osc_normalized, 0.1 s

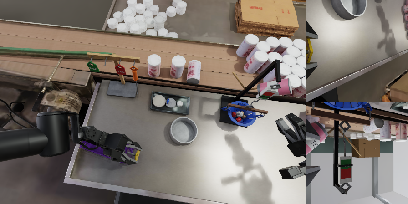R 420 -401 216, 87 49 0, 0 0 100, 43. L 239 115 117, -12 -73 -67, -98 17 -1, 40. Camera 156 37 785, 42 6 -90, 14 -99 0

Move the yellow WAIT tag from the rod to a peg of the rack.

[0.000, 0.000, 0.000, 0.000, 0.000, 0.000, 0.18, -0.014, -0.017, 0.048, 0.000, 0.000, 0.000, 1.00]
